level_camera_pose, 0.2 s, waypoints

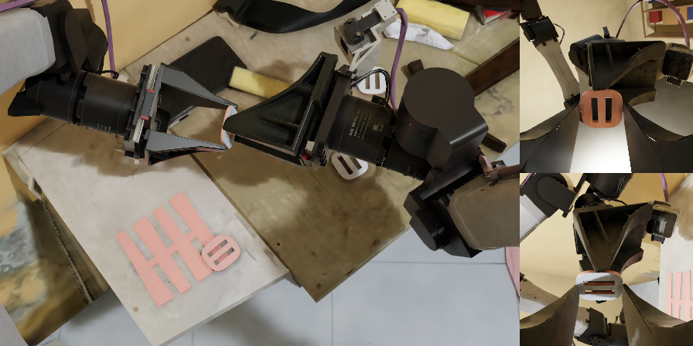R -66 528 292, -92 -3 39, 7 97 23, 41. L -91 535 296, 93 33 -16, 24 -22 94, 42. Camera 708, -8 91 41, 100 9 0
R484632323408497539507597523041 L477634324593533484524478594042

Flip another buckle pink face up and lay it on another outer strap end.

R484632323408497539507597523035 L477634324593533484524478594030
